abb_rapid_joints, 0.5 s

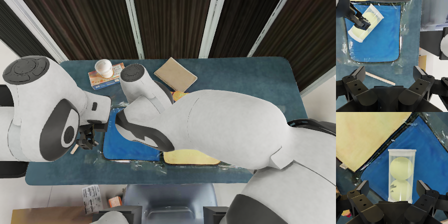R joints 29 17 11 -121 -5 138 134, 444 118 141, 0 0 -100, -70 71 0, 85. L joints 0 -42 -1 -154 1 113 45, 330 252 315, 2 2 -100, -100 2 -1, 85. Camera 144 13 877, 41 1 -91, 1 -100 -1
T_ROB_R: MoveAbsJ [28.6,17.2,11.5,-120.8,-5.3,137.6,133.7], vmax, fine, tool0;
T_ROB_R: g_MoveTo 84.7;
T_ROB_L: MoveAbsJ [-0.2,-41.8,-0.5,-154.0,1.1,113.1,45.3], vmax, fine, tool0;
T_ROB_L: g_MoveTo 85.0;

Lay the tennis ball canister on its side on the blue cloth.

T_ROB_R: MoveAbsJ [28.6,17.5,11.5,-120.5,-5.3,137.6,133.7], vmax, fine, tool0;
T_ROB_R: g_MoveTo 84.6;
